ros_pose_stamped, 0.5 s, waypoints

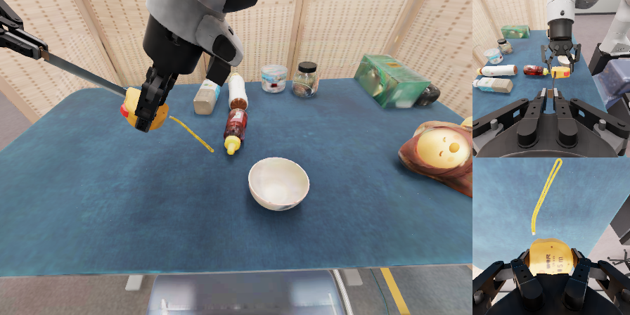R 386 183 175, -6 56 -82, -99 -10 0, 64. L 409 354 280, 7 -81 -58, -100 -7 -2, 11. Camera 105 -5 357, 69 8 -72, 9 -100 -3
right_pose: {position: {x: 0.3862, y: 0.1828, z: 0.1747}, orientation: {x: -0.709, y: 0.640, z: 0.221, w: 0.198}}
right_gripper: {position: 0.0637}
left_pose: {position: {x: 0.4092, y: 0.3542, z: 0.2797}, orientation: {x: 0.649, y: -0.608, z: 0.341, w: 0.306}}
left_gripper: {position: 0.0106}

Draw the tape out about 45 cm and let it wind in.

right_pose: {position: {x: 0.3878, y: 0.1839, z: 0.1753}, orientation: {x: -0.706, y: 0.641, z: 0.225, w: 0.199}}
right_gripper: {position: 0.0240}
left_pose: {position: {x: 0.4118, y: 0.2818, z: 0.2374}, orientation: {x: 0.646, y: -0.607, z: 0.333, w: 0.321}}
left_gripper: {position: 0.0000}
